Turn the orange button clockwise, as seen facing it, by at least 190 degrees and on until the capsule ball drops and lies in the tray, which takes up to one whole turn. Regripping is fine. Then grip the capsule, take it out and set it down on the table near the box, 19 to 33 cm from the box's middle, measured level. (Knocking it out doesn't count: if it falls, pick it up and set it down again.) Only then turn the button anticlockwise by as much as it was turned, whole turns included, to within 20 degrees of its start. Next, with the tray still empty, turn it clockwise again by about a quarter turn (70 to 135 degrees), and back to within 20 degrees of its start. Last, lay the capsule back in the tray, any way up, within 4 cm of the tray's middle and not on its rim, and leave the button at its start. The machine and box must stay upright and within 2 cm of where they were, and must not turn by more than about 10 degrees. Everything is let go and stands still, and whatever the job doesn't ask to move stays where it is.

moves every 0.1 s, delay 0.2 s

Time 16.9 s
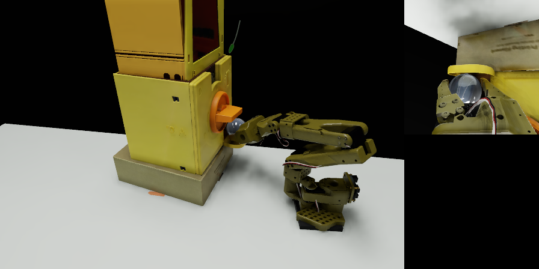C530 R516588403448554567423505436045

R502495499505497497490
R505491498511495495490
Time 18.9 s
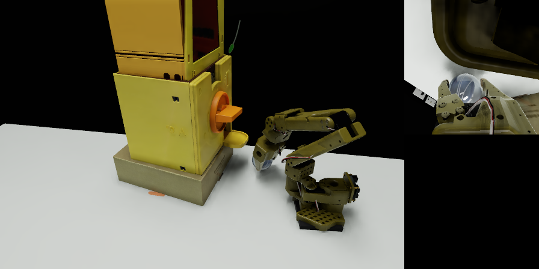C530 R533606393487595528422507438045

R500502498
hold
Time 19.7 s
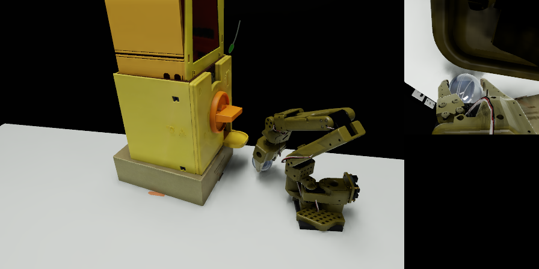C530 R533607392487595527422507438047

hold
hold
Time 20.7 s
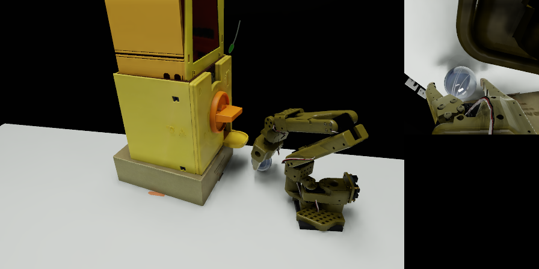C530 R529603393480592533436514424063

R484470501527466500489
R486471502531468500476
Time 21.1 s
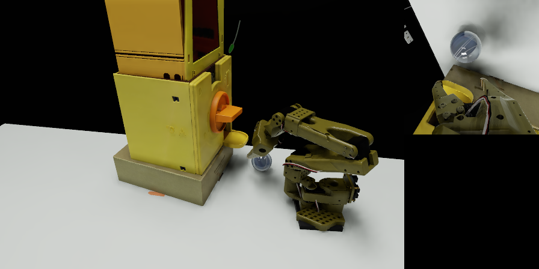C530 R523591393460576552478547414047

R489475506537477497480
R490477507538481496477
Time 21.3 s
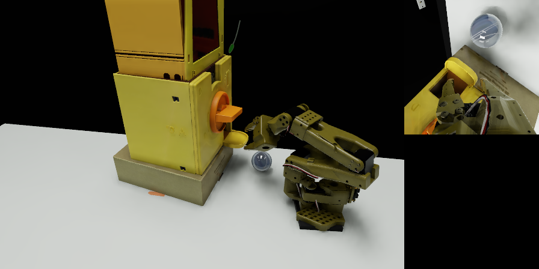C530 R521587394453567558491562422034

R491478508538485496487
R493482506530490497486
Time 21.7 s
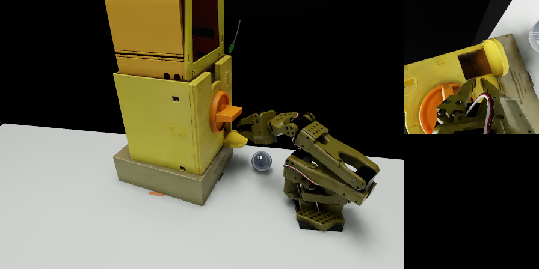C530 R517577397440535572511593465004

R500499500503499500500
hold
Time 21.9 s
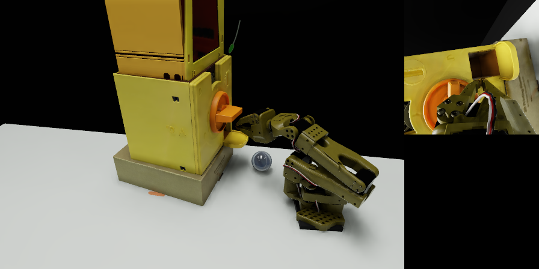C530 R516575397438527574514596476000

hold
R501493501504500502500
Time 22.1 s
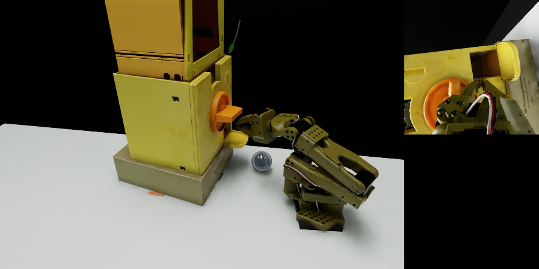C530 R516575397438526574514596478000

R501486502507501504500
R502479504510502507500
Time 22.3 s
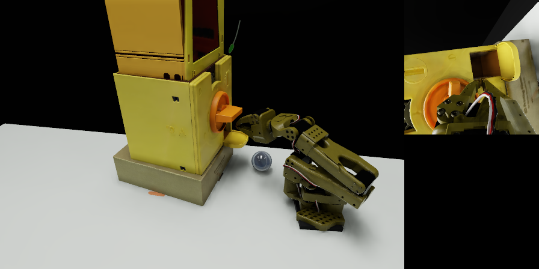C530 R516575397438525574513597478000

R504476505511503508500
R502473500506501504500
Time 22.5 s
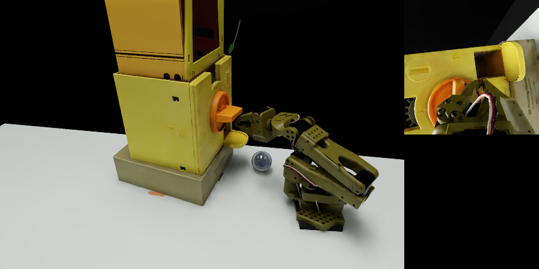C530 R516573397437521575511598481000

R499471495501498500500
R496473490498495497500
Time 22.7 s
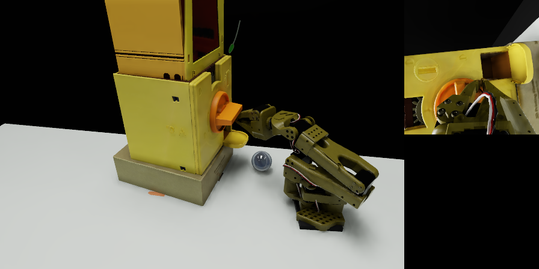C530 R516570398438517576508598484000

R494475487497493496500
R492479485496491495500
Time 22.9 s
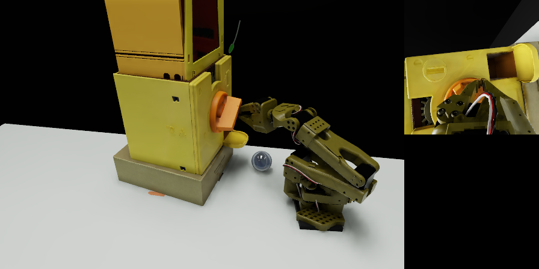C530 R517566398438521576510598482000

R491482484495490494500
R490490483493489491500
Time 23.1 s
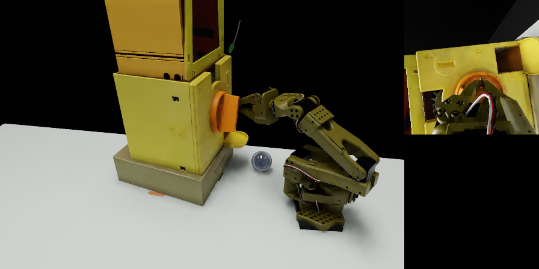C530 R516561395435524573513597480000

R489496483492488490500
R489502482493487491500
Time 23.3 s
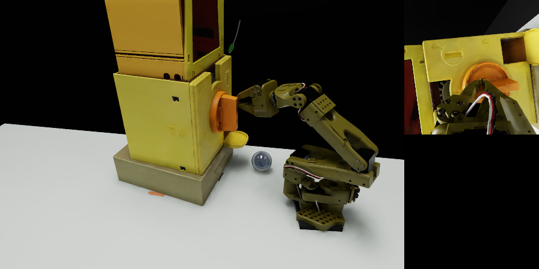C530 R514558392433530568519595477000

R489508482493487491500
R491512485495490492500
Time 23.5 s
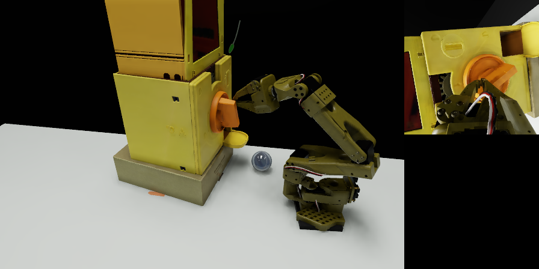C530 R513557389430536561525593474000

R493513488496491493500
R496515491497493495500
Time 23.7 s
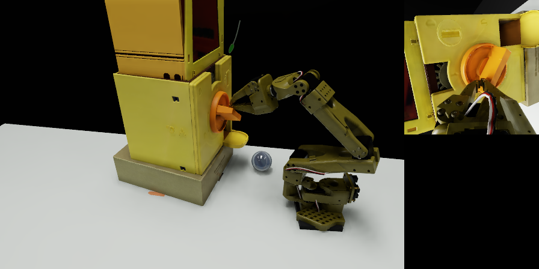C530 R511558386427541554531591474000

R497518492498494495500
R497519493499495497500
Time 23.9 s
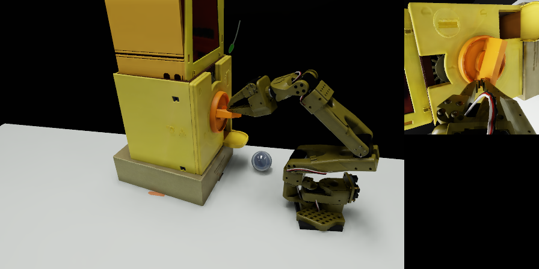C530 R509559383424543549535590474000

R498519494500496499500
R500519498501499501500
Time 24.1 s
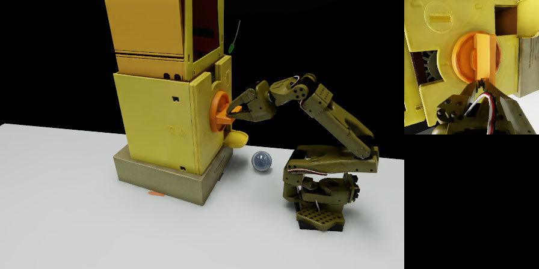C530 R509561382423544547536590475000

R502519501502500503500
R504518504503503504500
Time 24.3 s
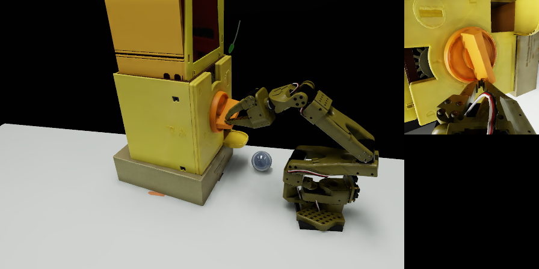C530 R508564381422543545535590476000

R505517507503505504500
R505514511502507503500
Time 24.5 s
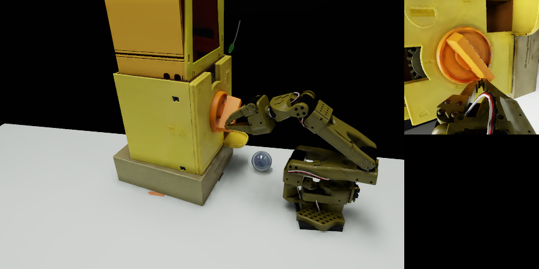C530 R508567381420538546532592478000

R506512513502509502500
R507510513501508501500
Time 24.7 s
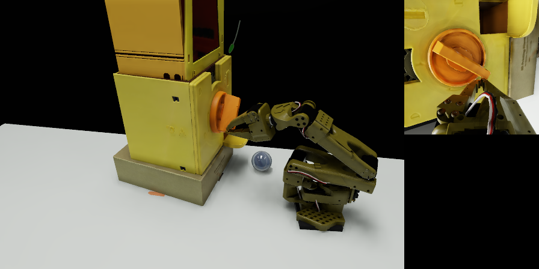C530 R509570382420536548529593479000

R506508511500508499500
R504505507500505499500
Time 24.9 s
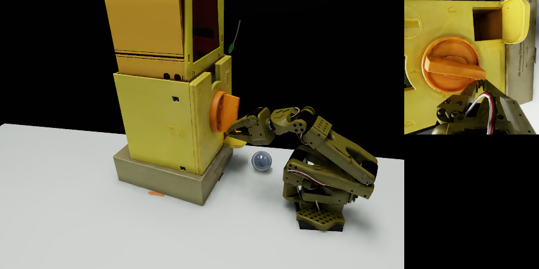C530 R510573385422534553527594478000

R502502504
R502502503
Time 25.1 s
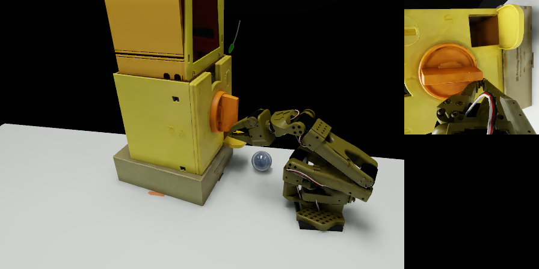C530 R511574386424535555527594477000

R502501502
R502501502
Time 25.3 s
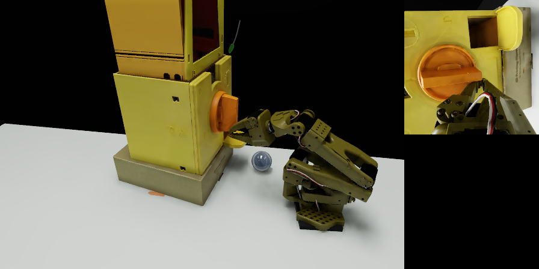C530 R511574386424535555527594477000

R502501503
R501500502
hold
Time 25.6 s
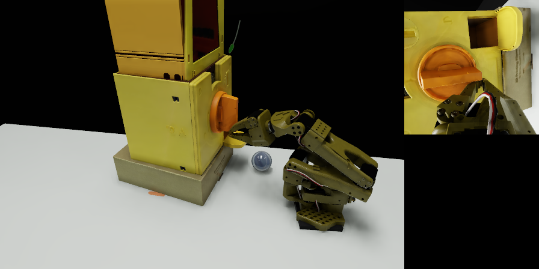C530 R511574386425535555527594477000

hold
hold
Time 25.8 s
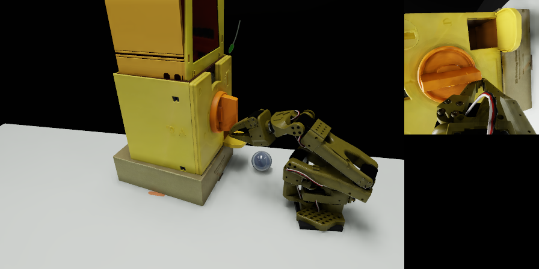C530 R511574387425535556527594477000

R498495495500497500500
R496491490500494500500
R497475492502495503500
R499461495504498506500
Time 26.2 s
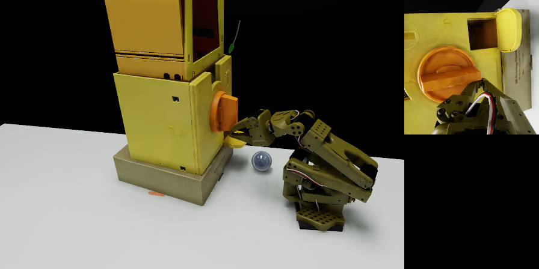C530 R511574386425535556526594477000

R500461499504500505500
R500467502503501503500
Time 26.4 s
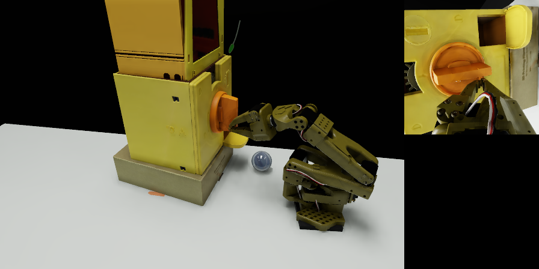C530 R511565385422529556522596481000

R503481510498506497500
R506493517493511493500
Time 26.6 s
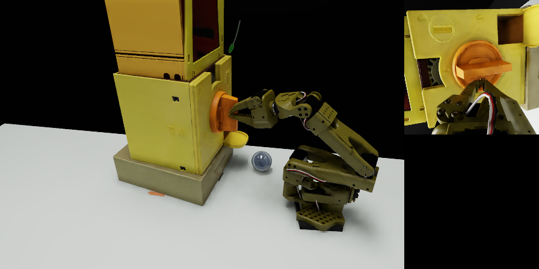C530 R511560385422527556520596482000

R506502518491511491500
R507506519491512490500
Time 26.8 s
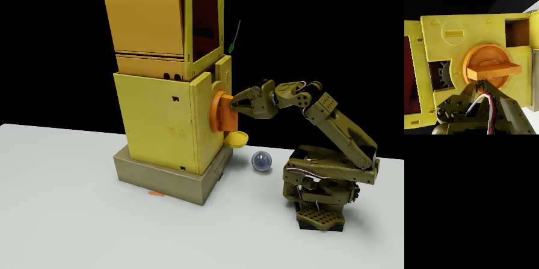C530 R511557388426532559524595478000

R507510516492510492500
R505512513493508494500
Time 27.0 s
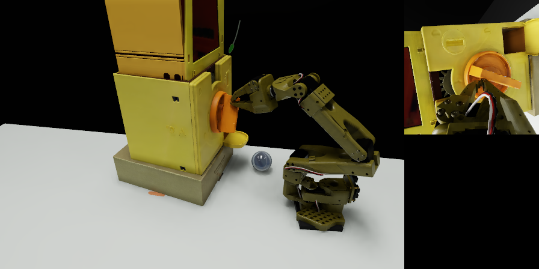C530 R512557390431537562526593474000

R504513511495506495500
R503515509496505496500
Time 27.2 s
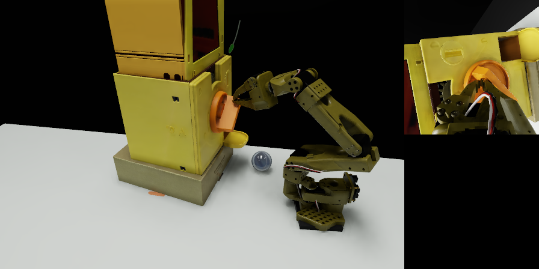C530 R514558394437542566527591468000

R502515507497504497500
R502515505497503498500
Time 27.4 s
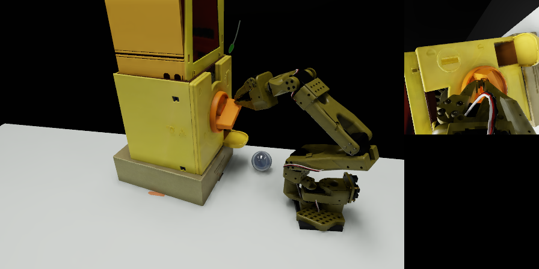C530 R515559395440543567527590466000

R499504499497500498500
R496494494497496498500
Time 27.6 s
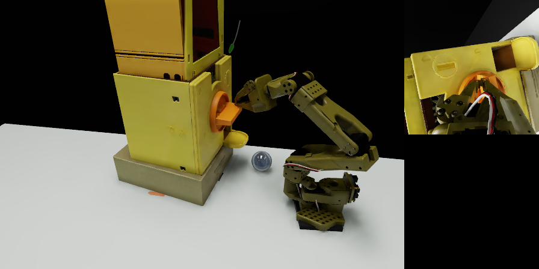C530 R515561397442544568527590465000

R488491479499487499500
R481491467500479500500
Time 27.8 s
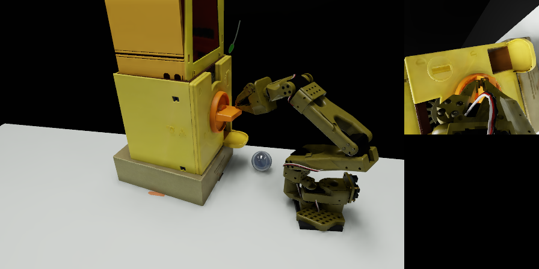C530 R516563397443547568529588462000

R484493466500479501500
R489495471500483501500
